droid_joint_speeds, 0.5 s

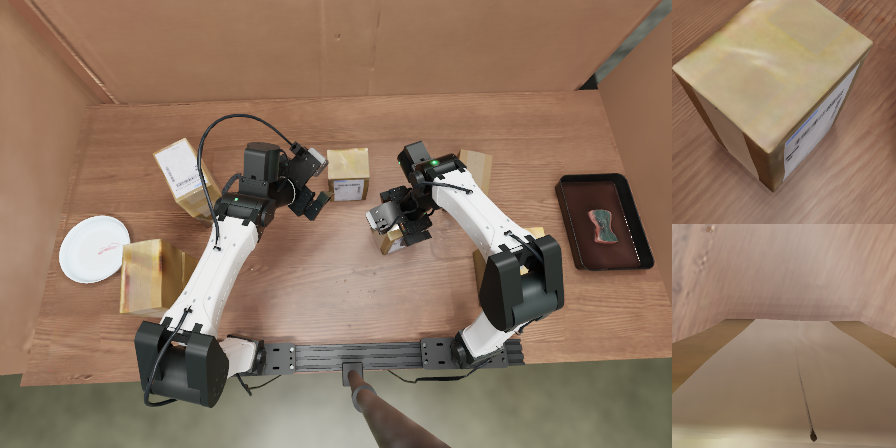R joints 18 105 79 -67 -18 -95, 299 -103 101, -10 26 -96, 93 37 0, 93. L joints -14 85 65 -28 25 24, 373 86 206, 49 -57 -66, -75 -66 1, 93. Camera 34 43 908, 32 0 -95, -3 -100 -1

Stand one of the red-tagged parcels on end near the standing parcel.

[0.00, 0.01, 0.03, -0.03, 0.00, 0.01, 0.28, -0.14, 0.04, 0.09, -0.01, -0.26, -0.26, 0.45]
